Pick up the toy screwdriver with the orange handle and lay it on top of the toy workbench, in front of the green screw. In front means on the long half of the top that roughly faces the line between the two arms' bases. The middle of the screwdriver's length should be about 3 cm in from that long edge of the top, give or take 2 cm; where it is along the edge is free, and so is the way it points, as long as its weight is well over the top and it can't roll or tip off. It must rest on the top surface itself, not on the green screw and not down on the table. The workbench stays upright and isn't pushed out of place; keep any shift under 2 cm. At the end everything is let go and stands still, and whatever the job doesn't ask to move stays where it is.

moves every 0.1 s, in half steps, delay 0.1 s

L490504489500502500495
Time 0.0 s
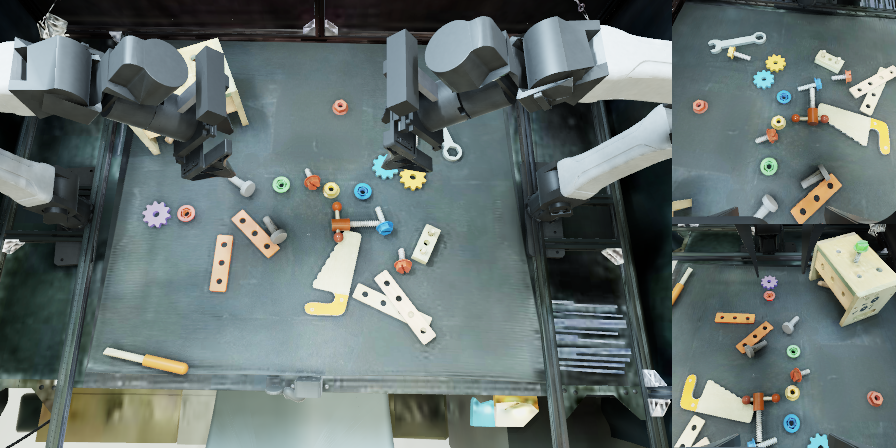C572 R515651329426568506504496600073 L457661329572569505510497401073

L481510475501504502495
L453526444501508502493
L430548418501510508500
L407570403501510515493
L402576400501508516495
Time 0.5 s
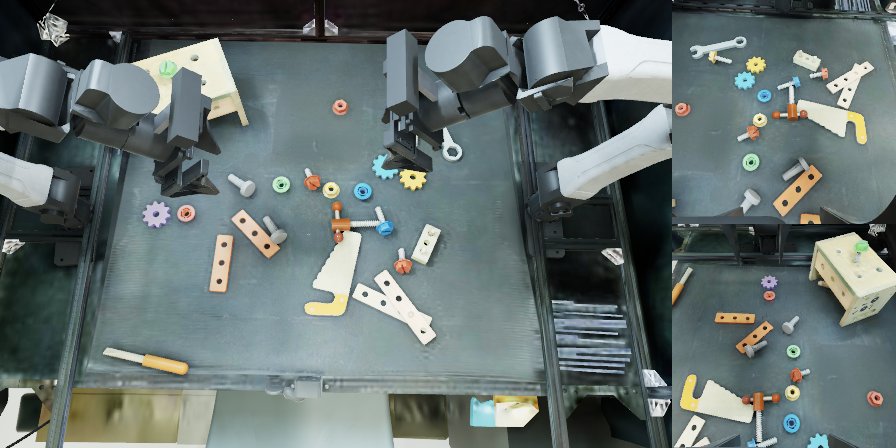C572 R515651329426568506504496600073 L450660317575566499502496400063

L399582402503504516494
L400582407505502515500
L402582411505498515493
L406582416506496513500
L410580417508494510492
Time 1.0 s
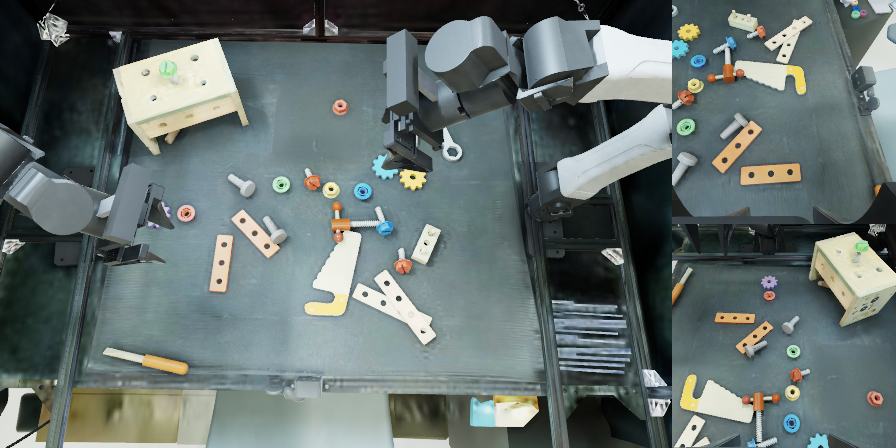C572 R515651329426568506504496600073 L428671289569571486484495401049

L413580418509494508500
L418586416509494508493
L421592417511494507500
L428596419511494507493
L435596416510496505494
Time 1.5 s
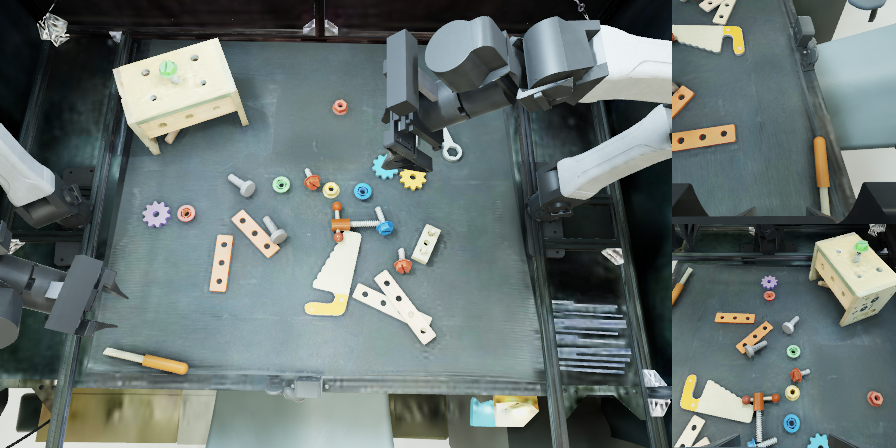C572 R515651329426568506504496600073 L411681268565573481477496403039

L458590426507494502500
L475582439506494500500
L496562463504494499500
L507548483506496498500
L508530499506496498500
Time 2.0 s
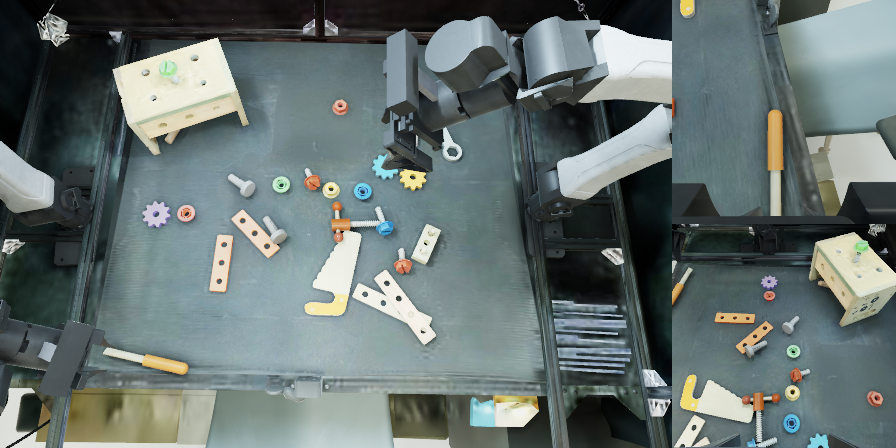C572 R515651329426568506504496600073 L404696252563575481477496403034

L504526511510498499500
L503522514510498499500
L503522514510498499500
L503522514510498499500
L503522514510498499500
L500518513508500499500
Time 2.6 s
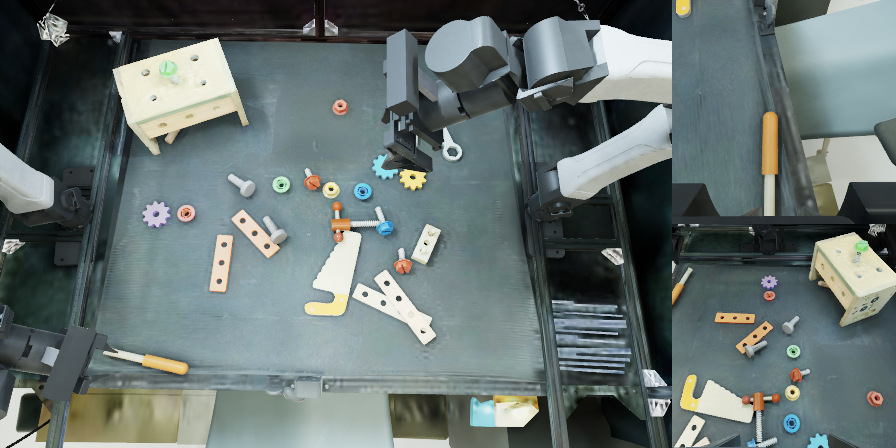C572 R515651329426568506504496600073 L405697251564575482477496403034

L500514513
L499510511
L499510511
L499510509
L498508505
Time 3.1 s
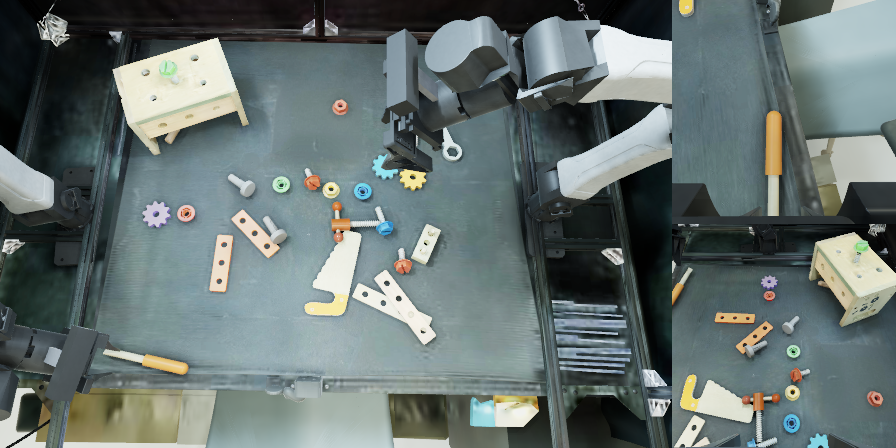C572 R515651329426568506504496600073 L405698252564575484478498403034

L499504503
hold
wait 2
L518500498501500502506
L539500495501500502506
L562510496503500508500
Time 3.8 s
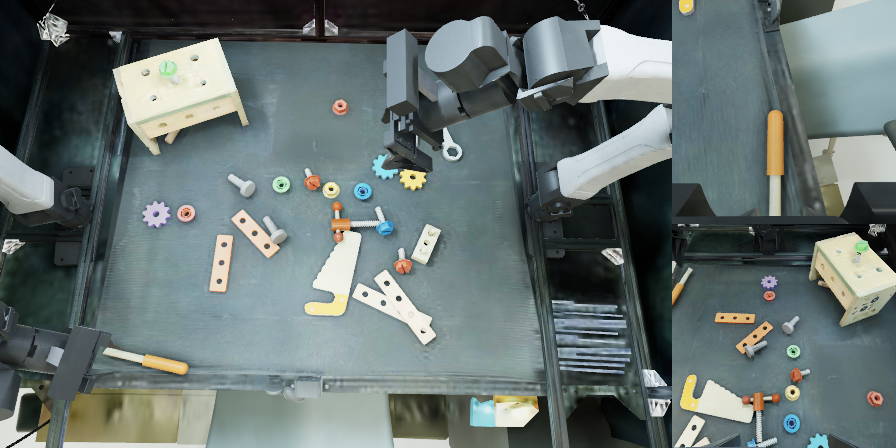C572 R515651329426568506504496600073 L406699252565575484478499402038

L571518492505504513500
L569526487504506518500
L564528476501510516500
L550522468496510512500
L538522468496510508500
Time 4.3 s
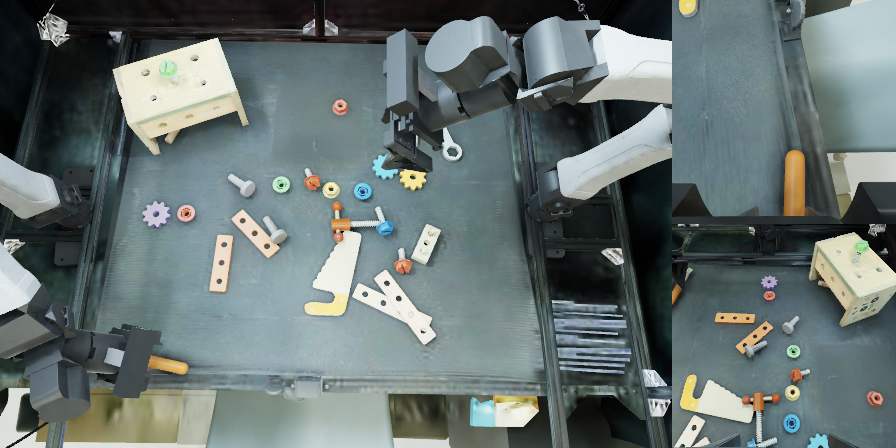C572 R515651329426568506504496600073 L421707254560579490482502402039

L526516472496510506500
L523510475495508504500
L519504476494506502500
L518502479494504502500
L512502481494504502500
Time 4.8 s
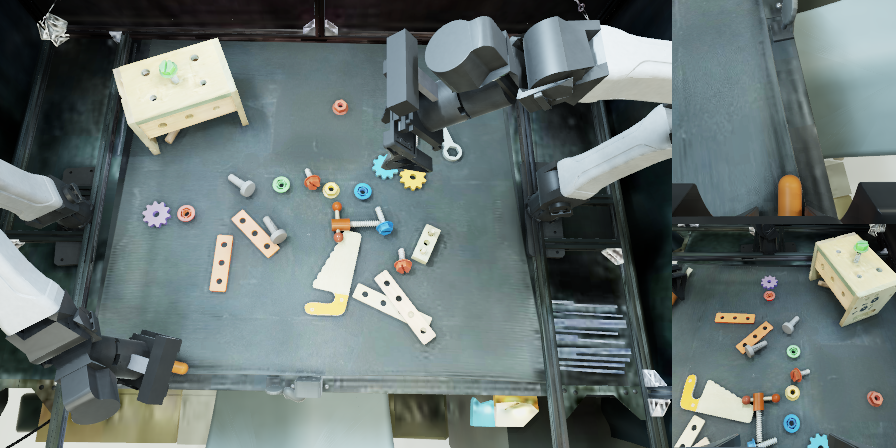C572 R515651329426568506504496600073 L425712252559580488479501402039

L511506483
L506506487
L504506492
L504506492
L504506492
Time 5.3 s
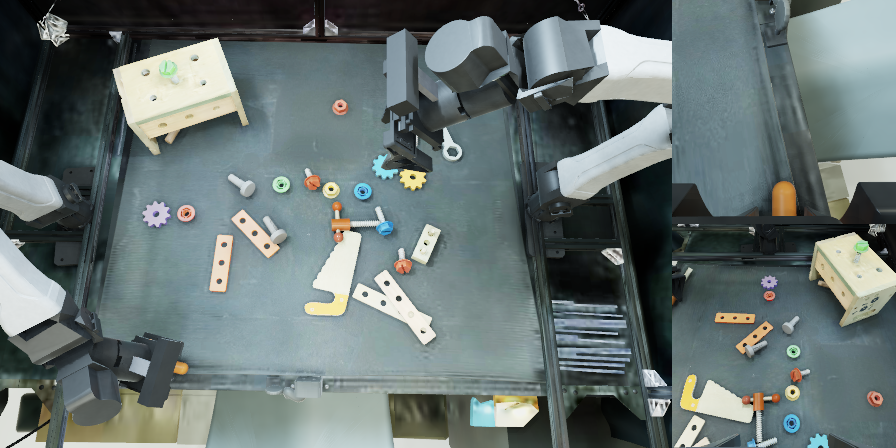C572 R515651329426568506504496600073 L426712250559579486478500403039

L504506492
L504506492
L504504492
L504504494
L504506492499500504461
L504506492499500504461
L504504501501498504475
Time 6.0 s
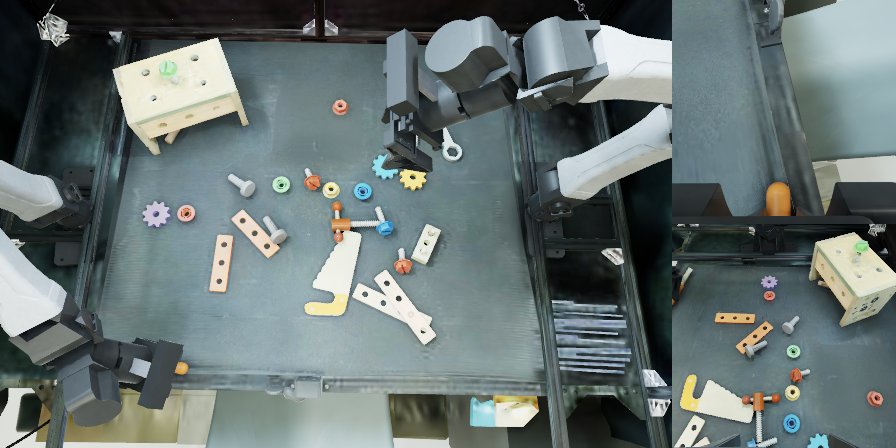C572 R515651329426568506504496600073 L426712249558580485477498403021

L503502503503498503484
L503500503503498503484
L505498502503498503484
L506480504
L507462508
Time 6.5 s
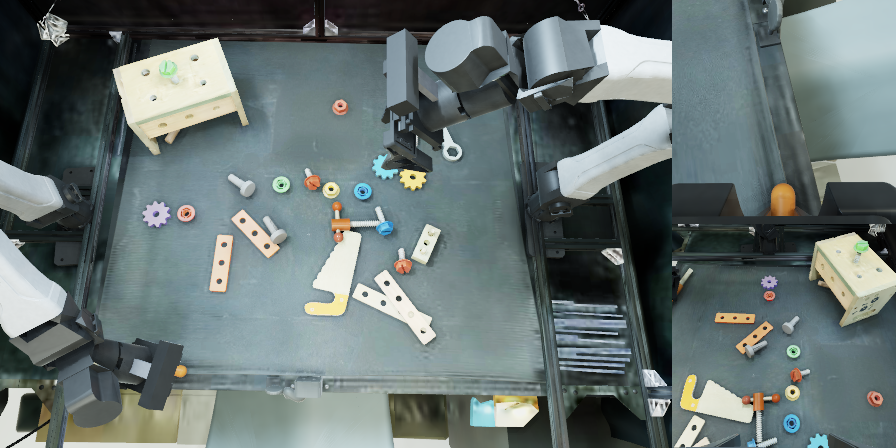C572 R515651329426568506504496600073 L426712249558580485477499403016

L513422532
L521384550493498498490
L535356572487496492490
L543352587483492489490
L541372608489488491490
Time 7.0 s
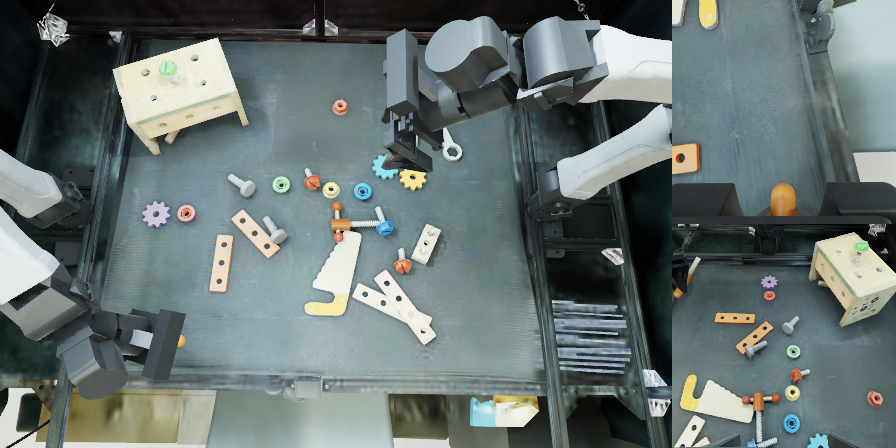C572 R515651329426568506504496600073 L428700264556583493482503402016

L539390620492484494490
L539404626492484494490
L540410630491484492490
L539416632491486492490
L536420636493488492490
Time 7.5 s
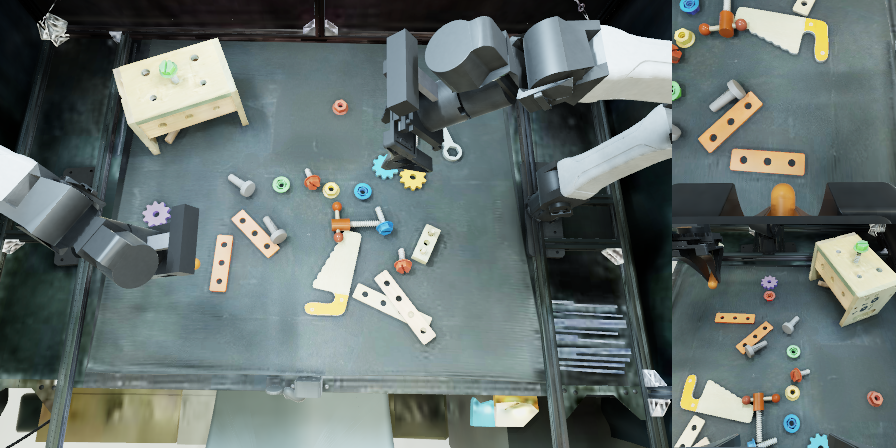C572 R515651329426568506504496600073 L437684297556583504505501400016

L535426638495490491490
L533432639495490491490
L529438640497492491490
L527444641497492492490
L526454643498492494490
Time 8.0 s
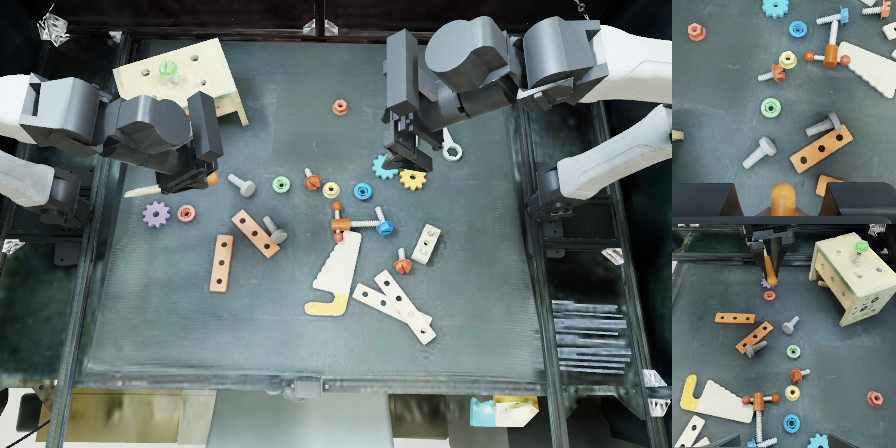C572 R515651329426568506504496600073 L443676327555582514524500403016

L527464645499492496490
L520474643500496494490
L518476644502498493490
L511478625501504491490
L510480609503508490490
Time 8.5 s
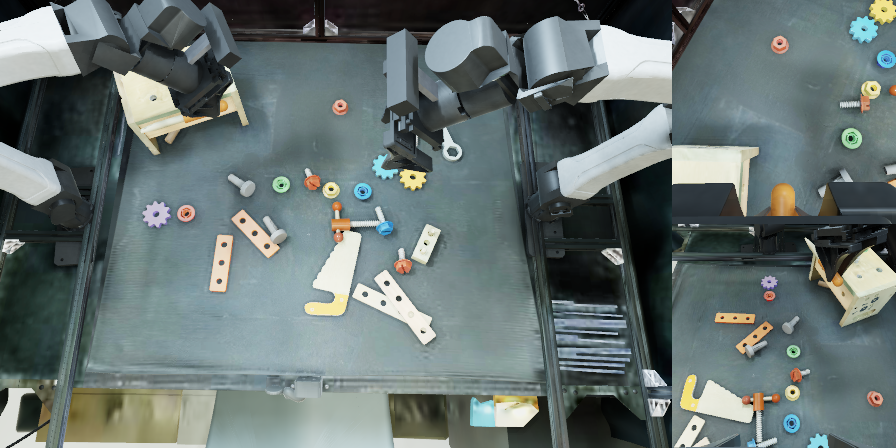C572 R515651329426568506504496600073 L445676360551584520539498408016

L508478573503512490490
L511476549505512490490
L515472525505512490490
L515470514505510490490
L516468509505506490490
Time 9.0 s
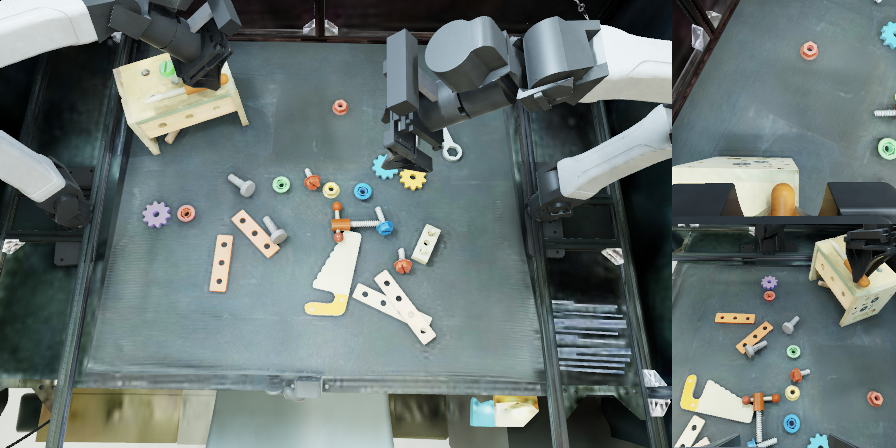C572 R515651329426568506504496600073 L443678373551584518537498407016

L515470507505504490490
L513470508503504490490
L511470509504502492490
L509476508504502492490
L504486501
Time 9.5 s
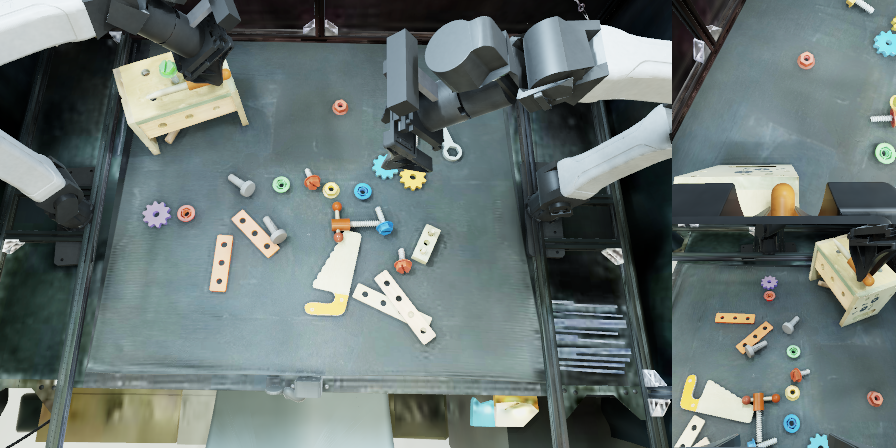C572 R515651329426568506504496600073 L445674374555581519535498406016

L499494498
L499496498
L498496501
L498496501
L498496501
L499496498
L499496498
L499496498
L499496498
L499496498
hold
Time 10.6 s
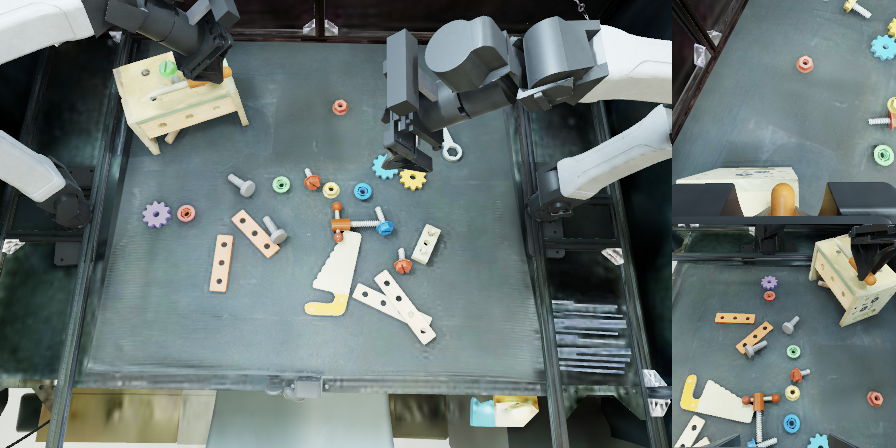C572 R515651329426568506504496600073 L445674374556581519535498406016

hold
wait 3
L492512507
L486522515
L484530516
L481542507
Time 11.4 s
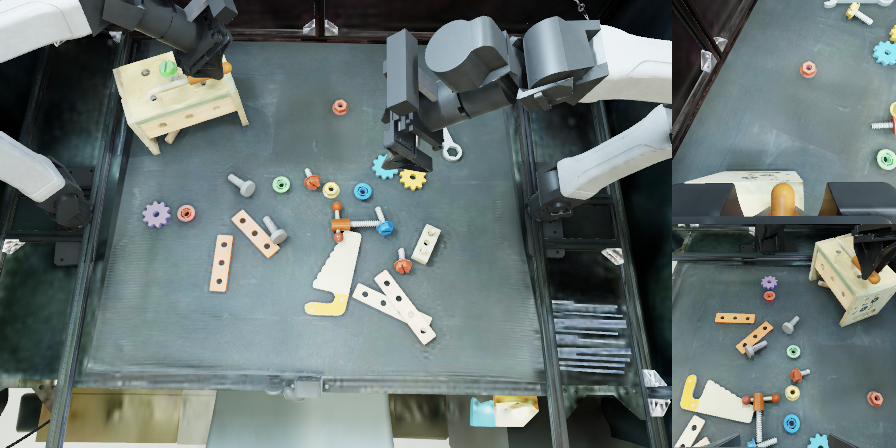C572 R515651329426568506504496600073 L445674376557580521536499407016

L486544496496502506490
L487540494496502506490
L490532495495502504490
L490528495495502504490
L492520494495502504518
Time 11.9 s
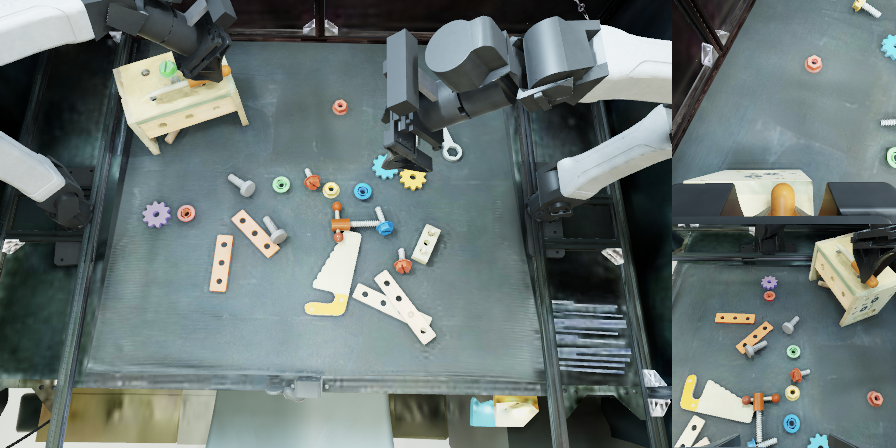C572 R515651329426568506504496600073 L444677377557580520535499407016

L492516494495502504518
L492508494495500504523
L492500494497500503505
L492484496497500503513
L496468499499500503511
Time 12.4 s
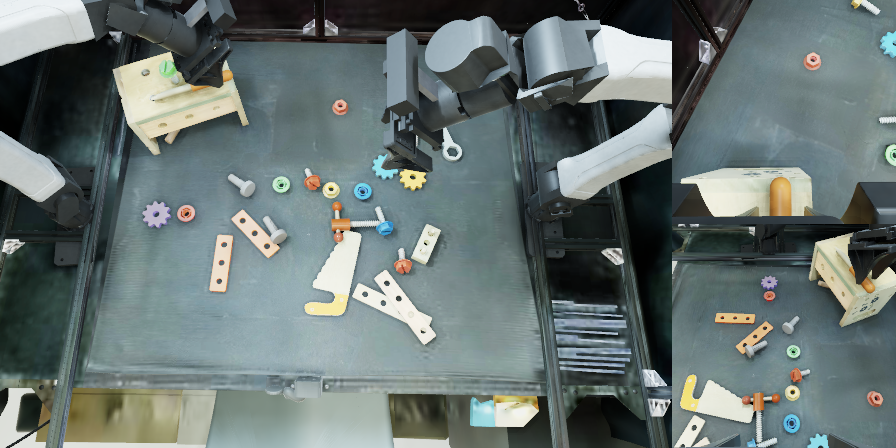C572 R515651329426567506504496600073 L443678376556581519535498406041

L499440496502500495507
L500424487505500490500
L492420475504500488500
L492418471504500486500
L493440475502500489500
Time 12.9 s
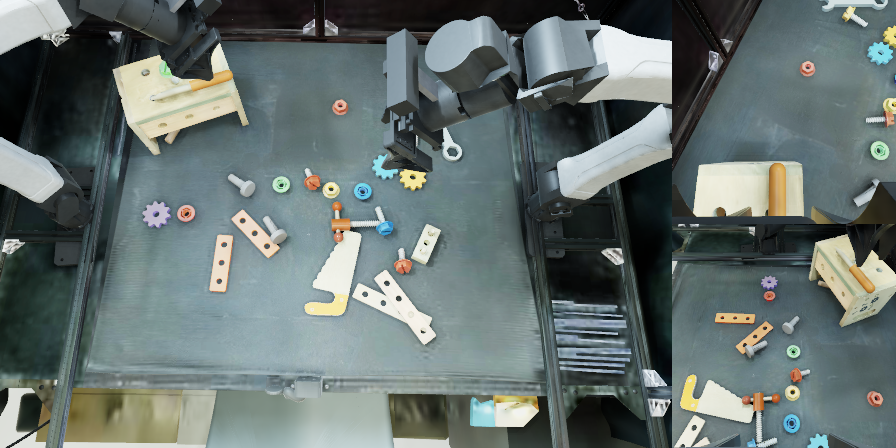C572 R515651329426567506504496600073 L441666374558579521535499406051

L499462477499500492500
L502486482
L504496486
L505498490
L506498492
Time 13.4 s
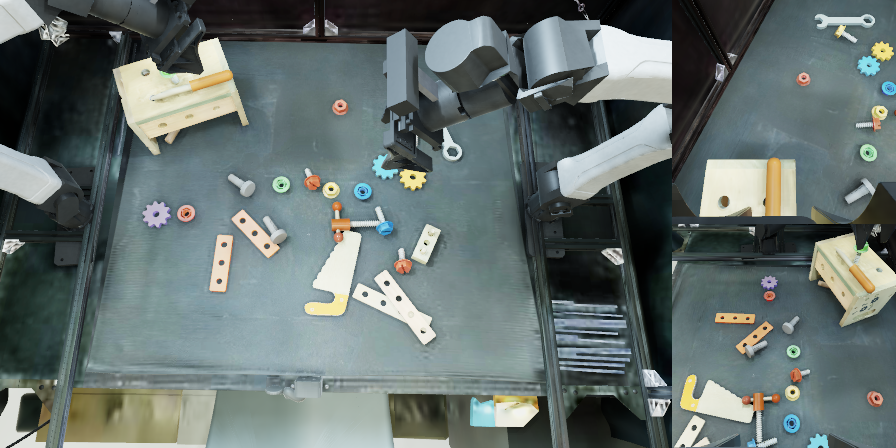C572 R515651329426567506504496600073 L440659372561576523536499407051

L506498492
L506498492
L506498494
L505500496
L504502499
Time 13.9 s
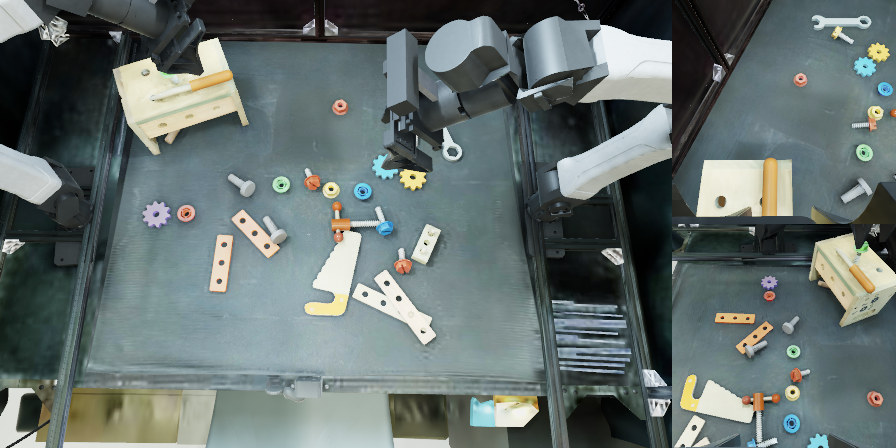C572 R515651329426567506504496600073 L440658371562575522535498406051

L502506499
L500506500
L500506500
L501506502
L501506502
L500506500
L500504500
L500504500
L500504500
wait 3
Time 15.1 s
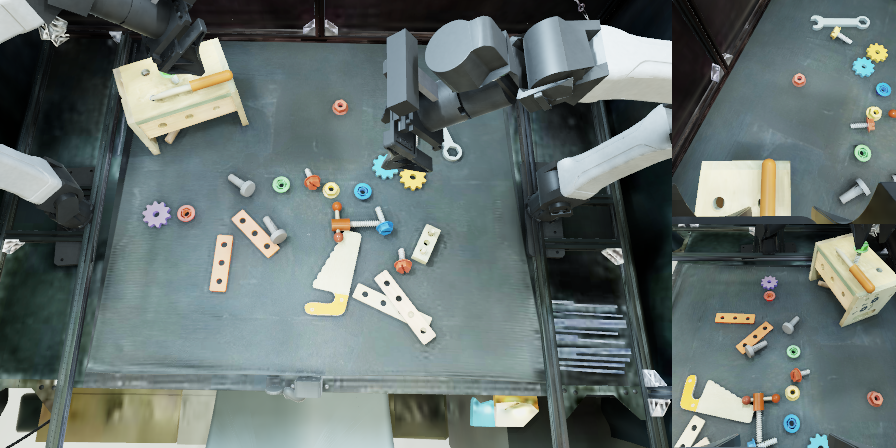C572 R515651329426567506504496600073 L440659370562576521535498406051

hold
hold
hold
hold
hold
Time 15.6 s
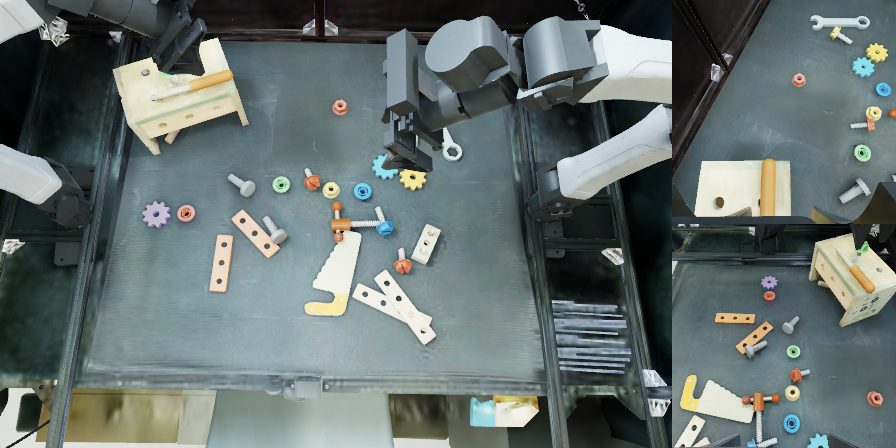C572 R515651329426567506504496600073 L440659370562576521535498406051

hold
hold
hold
hold
hold
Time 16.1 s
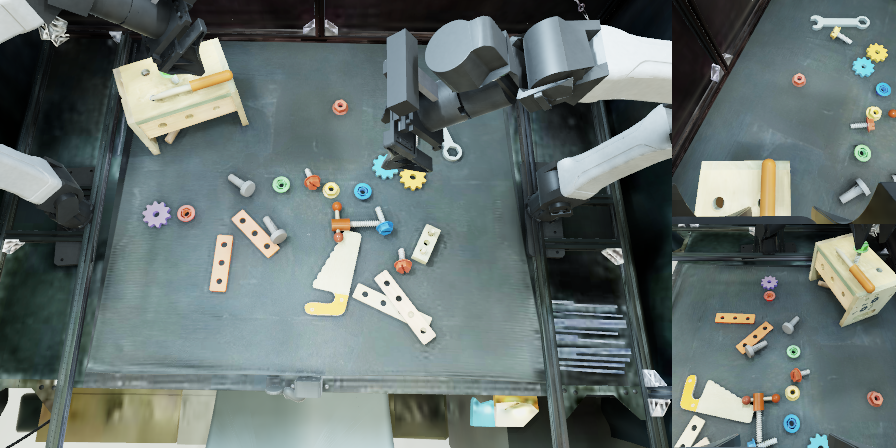C572 R515651329426567506504496600073 L440659370562576521535498406051

done
